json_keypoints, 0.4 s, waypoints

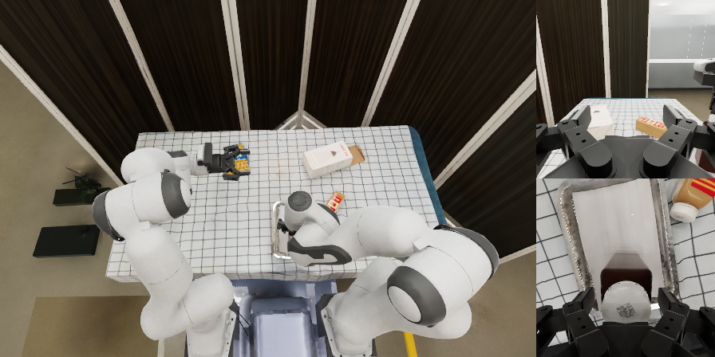R 275 -77 116, 5 -2 -100, -27 -96 1, 75. L 520 93 249, 1 -100 0, -100 -1 0, 85. Camera -118 13 1253, 49 1 -87, -3 -100 -2
{"right": {"points": [268.4, -74.4, 236.2, 287.4, -31.3, 116.2, 261.7, -122.3, 116.7]}, "left": {"points": [518.4, 212.8, 248.4, 467.7, 92.1, 249.0, 572.6, 93.6, 248.6]}}

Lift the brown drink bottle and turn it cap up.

{"right": {"points": [280.0, -88.2, 296.1, 299.8, -44.5, 176.2, 270.5, -135.4, 176.2]}, "left": {"points": [518.2, 212.8, 248.4, 467.5, 92.0, 248.9, 572.5, 93.6, 248.6]}}
